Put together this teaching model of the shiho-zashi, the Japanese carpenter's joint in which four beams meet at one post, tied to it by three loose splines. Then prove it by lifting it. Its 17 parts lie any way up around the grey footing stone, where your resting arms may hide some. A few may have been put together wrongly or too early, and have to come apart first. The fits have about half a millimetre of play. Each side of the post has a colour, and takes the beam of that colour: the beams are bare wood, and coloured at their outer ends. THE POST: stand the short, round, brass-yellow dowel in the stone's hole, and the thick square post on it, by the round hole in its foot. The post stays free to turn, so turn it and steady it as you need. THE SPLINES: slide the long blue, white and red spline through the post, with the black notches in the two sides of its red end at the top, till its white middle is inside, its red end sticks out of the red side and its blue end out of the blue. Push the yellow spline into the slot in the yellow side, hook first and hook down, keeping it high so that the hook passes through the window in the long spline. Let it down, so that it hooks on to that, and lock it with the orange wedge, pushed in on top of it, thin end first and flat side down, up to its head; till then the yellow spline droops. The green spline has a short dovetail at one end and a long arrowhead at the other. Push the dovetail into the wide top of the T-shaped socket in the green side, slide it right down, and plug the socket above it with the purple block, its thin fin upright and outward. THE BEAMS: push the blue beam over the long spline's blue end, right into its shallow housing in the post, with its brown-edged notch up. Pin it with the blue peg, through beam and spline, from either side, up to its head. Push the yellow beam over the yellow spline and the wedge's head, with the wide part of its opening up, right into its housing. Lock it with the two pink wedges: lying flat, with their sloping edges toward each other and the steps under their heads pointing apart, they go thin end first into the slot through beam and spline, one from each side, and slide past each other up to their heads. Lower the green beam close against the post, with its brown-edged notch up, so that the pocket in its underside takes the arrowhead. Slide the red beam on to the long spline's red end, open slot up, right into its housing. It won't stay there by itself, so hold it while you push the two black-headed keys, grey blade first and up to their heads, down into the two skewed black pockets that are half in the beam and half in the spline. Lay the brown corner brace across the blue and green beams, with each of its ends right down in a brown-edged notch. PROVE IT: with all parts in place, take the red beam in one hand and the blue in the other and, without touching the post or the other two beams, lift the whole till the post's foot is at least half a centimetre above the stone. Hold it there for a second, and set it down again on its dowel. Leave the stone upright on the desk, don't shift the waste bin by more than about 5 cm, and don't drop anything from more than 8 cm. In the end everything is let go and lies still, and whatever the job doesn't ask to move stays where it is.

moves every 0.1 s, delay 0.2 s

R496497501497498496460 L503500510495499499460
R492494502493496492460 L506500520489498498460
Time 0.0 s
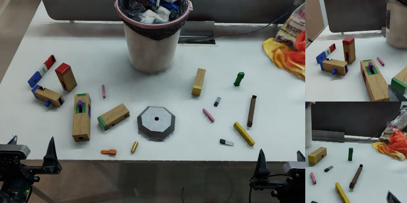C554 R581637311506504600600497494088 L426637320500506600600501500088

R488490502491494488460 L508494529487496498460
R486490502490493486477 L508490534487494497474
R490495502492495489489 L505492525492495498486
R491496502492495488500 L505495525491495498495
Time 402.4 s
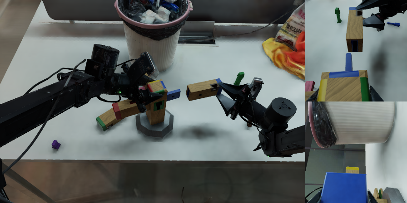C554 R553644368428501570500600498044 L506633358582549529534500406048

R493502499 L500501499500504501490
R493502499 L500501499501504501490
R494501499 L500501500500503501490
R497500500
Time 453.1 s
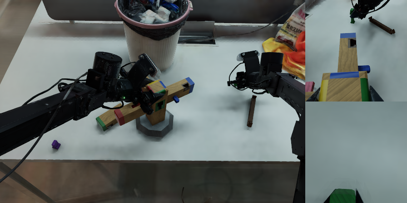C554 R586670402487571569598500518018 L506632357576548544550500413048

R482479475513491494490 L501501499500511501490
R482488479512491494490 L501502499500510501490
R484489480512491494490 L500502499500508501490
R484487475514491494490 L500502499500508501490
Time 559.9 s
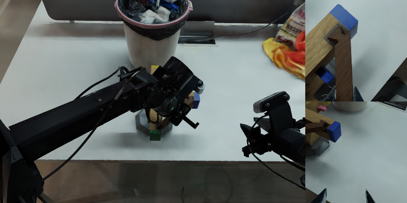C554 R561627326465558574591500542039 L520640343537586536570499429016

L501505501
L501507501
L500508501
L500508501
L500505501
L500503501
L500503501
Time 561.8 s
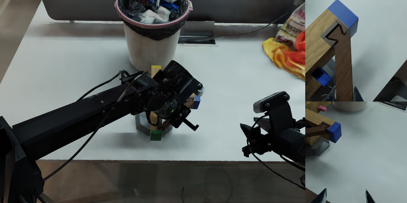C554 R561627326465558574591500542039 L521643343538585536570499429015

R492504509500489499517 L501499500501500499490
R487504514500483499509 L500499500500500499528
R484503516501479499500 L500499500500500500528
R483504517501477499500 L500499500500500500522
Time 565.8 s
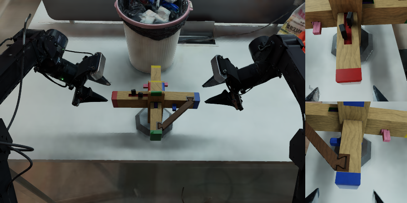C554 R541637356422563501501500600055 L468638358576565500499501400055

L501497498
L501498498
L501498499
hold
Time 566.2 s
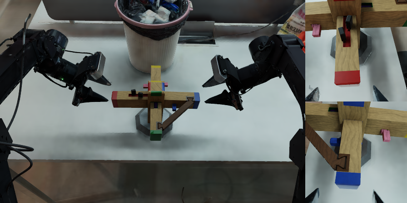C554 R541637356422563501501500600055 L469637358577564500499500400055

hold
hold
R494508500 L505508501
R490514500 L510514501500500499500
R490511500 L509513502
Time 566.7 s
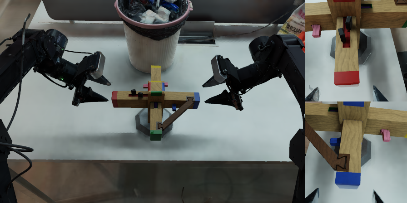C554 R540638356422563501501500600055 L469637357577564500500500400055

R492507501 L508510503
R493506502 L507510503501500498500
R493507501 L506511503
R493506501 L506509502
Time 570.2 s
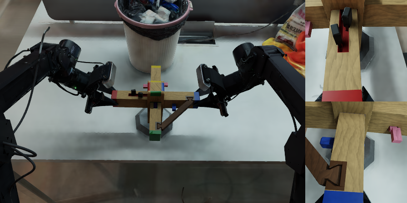C554 R534646356425566501501500600032 L475646358577564499500499400032

R500491500500500504490 L501489500
R500491500500500504490 L501490500
R500492500500500505490 L502490500
R500492500500500505490 L502491500
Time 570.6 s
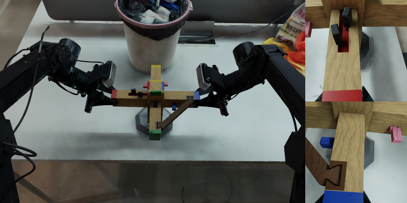C554 R533645356425566501501500600032 L475646358577564499500499400032

R499493500500500504490 L502492500
R499493500500500504490 L502493499
R498494500500500504490 L501494499
R498495500500500503490 L501495499
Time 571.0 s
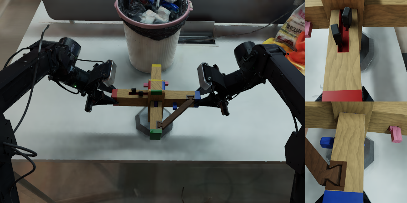C554 R534644356424565501501500600032 L475645358577564499499499400032

R498497500 L501497499
R498498500
R498498500
R498498500
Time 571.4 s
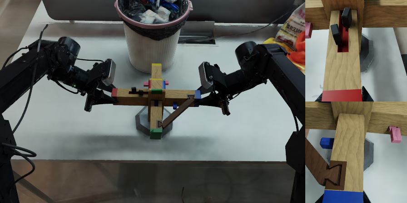C554 R534644356423564501501500600032 L476643358578563499499500400032

R498498500
R498499500
hold
hold
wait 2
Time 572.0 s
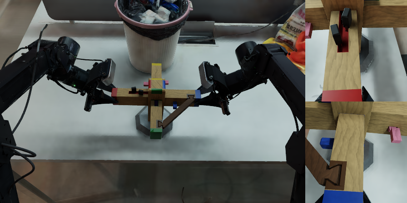C554 R534643356423564501501500600032 L476643358578562499499500400032

hold
hold
hold
hold
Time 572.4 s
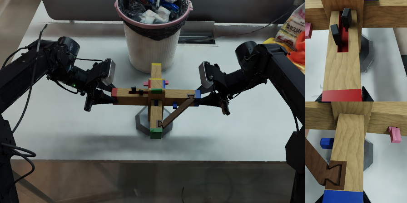C554 R534643356423564501501500600032 L475643358578562499500500400032

hold
hold
hold
hold
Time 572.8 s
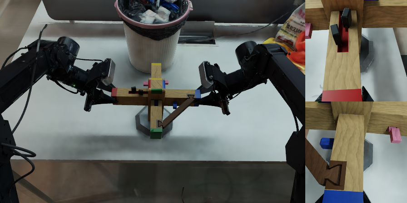C554 R534643357423563501501500600032 L475643358578562499500500400032

hold
hold
hold
hold
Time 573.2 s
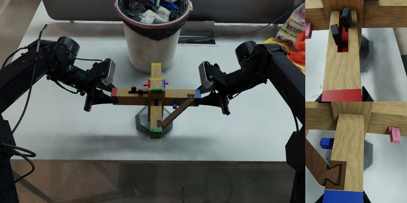C554 R534643357423563501501500600032 L475643358578562499500500400032

hold
hold
R500503500 L500503501
R500505500 L500505501
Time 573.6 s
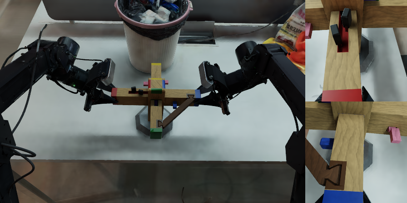C554 R534643357423563501501500600032 L475643358578562499500500400032

R500508500 L500507501
R499508500 L500507501
R500508500 L501507501
R500508500 L501507502
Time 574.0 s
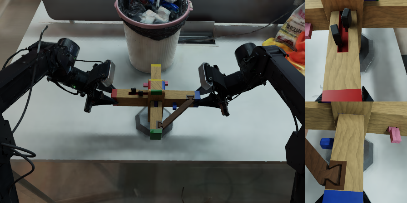C554 R534645356422563501501500600032 L475645357578562499500500400032

R500505500 L501507502
R500503500 L501507502
R500503500 L501506501
R500503500 L501506501
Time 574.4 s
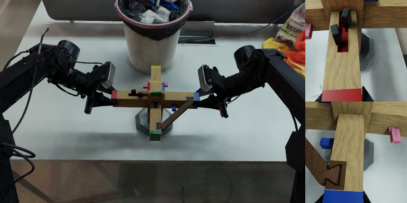C554 R533646356422563501501500600032 L475646357579562500500500400032

R500503500 L501505501
R500503500 L501505501
R500503500 L501505501
R500503500 L501505501
R500503500 L501505501
R500502500 L501505501
R501502500 L500505501
R501502500 L500504501
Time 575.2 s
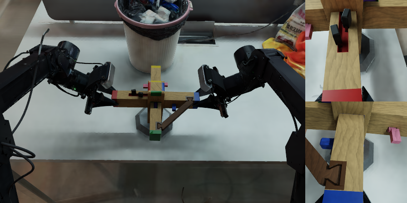C554 R533646357422563501501499600032 L475646358579561500500500400032

R500502500 L500504501
R501502500 L500504501
R501502499 L500504500
R501502499 L500504500
R500502500 L500504501
R500502500 L500504501
R501502499 L500504501
R501502499 L500504500
R500501500 L500502500500500501490
R500500499 L500500500500500500490
R500500499500500500528 L500500500500500500528
R500500499500500500528 L500500500500500500528
R502500500500500500520 L498502499500500501521
R507500503 L492505500500499504500
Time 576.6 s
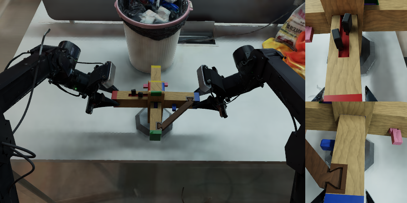C554 R532647356422563500500499600047 L477645358581559499499500400047

R508500504 L492505500500499504500
R505500503 L494505500500499503500
R503500501 L496503499
L498501500
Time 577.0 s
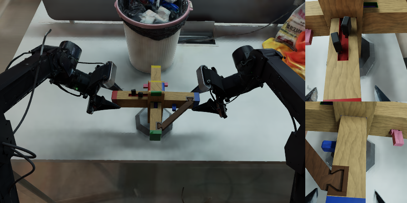C554 R533647356422563501500500600058 L477646358580560500499500400059

hold
R508491500 L493490500
R514482500 L486481499
R524478495 L476476498
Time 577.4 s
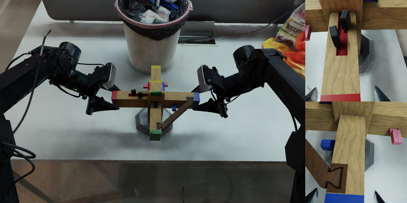C554 R533646356422563501501500600058 L476646357580561500499500400059

R530479487 L470475497499501500500
R526485484 L476477496
R518489485 L486483495
R511495488 L494488495
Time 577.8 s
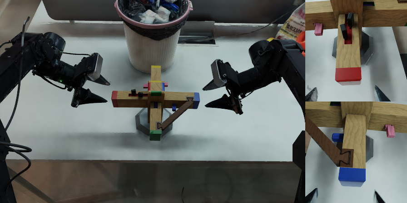C554 R543639354423563501502500600058 L466637358579561501500502400059

R510498490 L496490497
R507498493 L497493499
R505497494 L497495499
R505497494 L498494499
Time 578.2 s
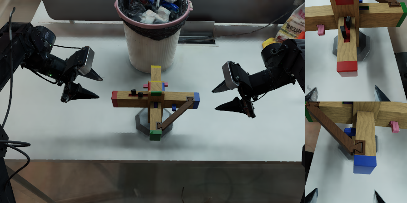C554 R547637350422563501501500600058 L463632357579562500499501400059

R505498494 L498493499
R506498494 L498494499
R506498494 L498494499
R504498495 L499496500
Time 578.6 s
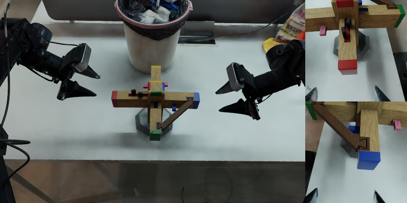C554 R549636348422563501501499600058 L462630357579562500499501400059

R501499497
R499499498
R499499498
R499499498
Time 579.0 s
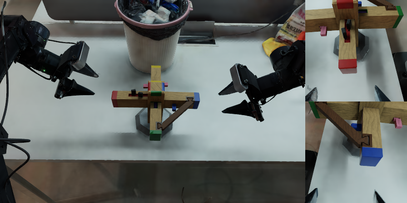C554 R551636347422563501501499600058 L461629357579562500499501400059

R499499499
hold
hold
hold
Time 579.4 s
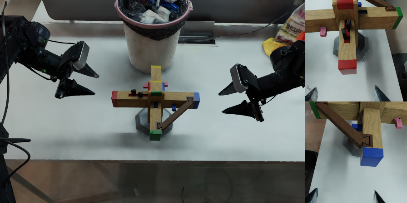C554 R551636347422563501501499600058 L461629357579561499499500400059

hold
hold
hold
hold
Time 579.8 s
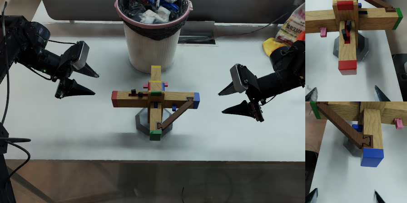C554 R551636347422563501501499600058 L461629357580561499499500400059

hold
hold
hold
hold
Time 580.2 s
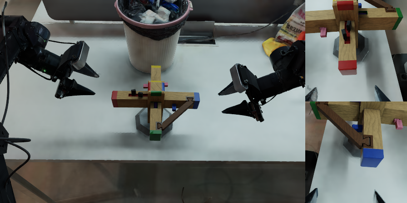C554 R551636347422563501501499600058 L461629357580561499499500400059

hold
hold
hold
hold
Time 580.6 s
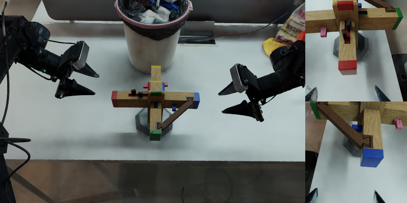C554 R551636347422563501501499600058 L461629357580561499499500400059

done
